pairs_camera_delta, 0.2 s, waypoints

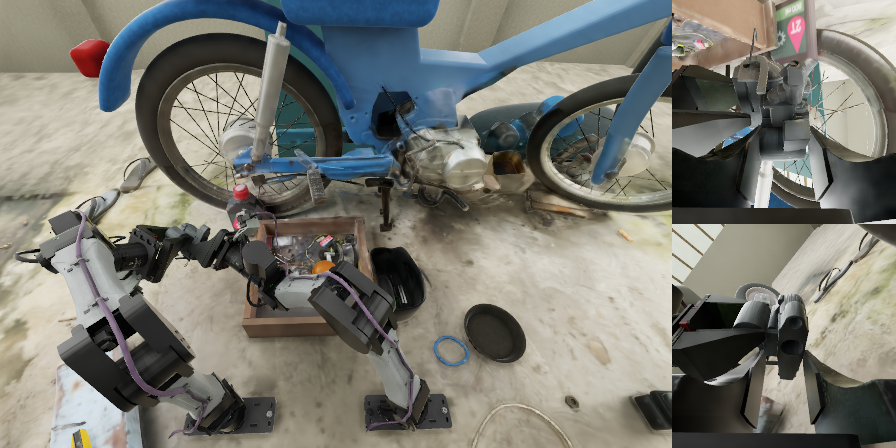R -341 55 713, -83 -52 21, 25 -1 97, 39. L -388 33 693, 27 -3 96, -87 -43 23, 44. Camera 820, 3 -65 -76

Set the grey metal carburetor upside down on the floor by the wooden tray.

R: position x=-2 y=-1 z=+7 rotation rx=-1.5 ry=+1.4 rz=+0.7 grip=-1 | L: position x=+0 y=+0 z=+0 grip=-44
